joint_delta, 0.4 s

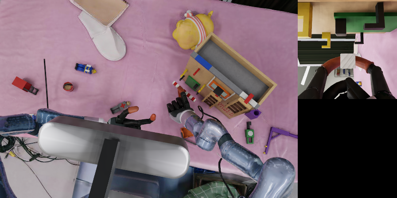R joints 58 -85 31 -85 56 32 50, 481 -103 91, 87 50 -2, -2 0 -100, 11, tips 28 107 108, 23 118 136, 4 69 73, -14 77 67, -32 79 67. L joints -51 -84 -8 -80 -43 -53 -38, 337 0 260, 54 -58 62, -9 -77 -64, 60, tips -17 84 130, -3 136 152, 7 71 81, 25 77 72, 45 80 77. Camera 228 -36 1111, 18 4 -98, 20 -98 0

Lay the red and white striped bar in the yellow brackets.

R528604538410581545488489i500500500l500500500 L500500500500500500500506t500501500i500499500r500500500
